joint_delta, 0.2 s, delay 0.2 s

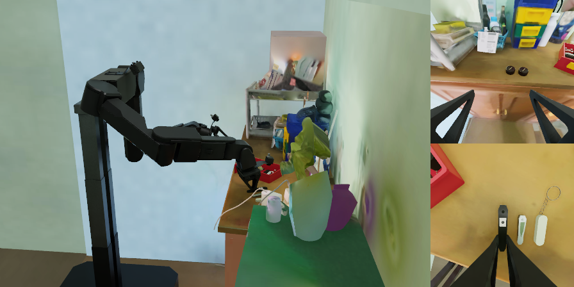R joints -69 35 81 -65 -78 -8 65, 592 -237 22, 24 11 -96, 38 -93 -1, 13. L joints -1 -4 3 112 6 1 -42, 450 235 41, 94 2 -35, 3 -100 2, 99. Camera 605 -1768 761, -10 93 -34, 99 10 0

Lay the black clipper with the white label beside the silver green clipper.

R504497502503503497499487
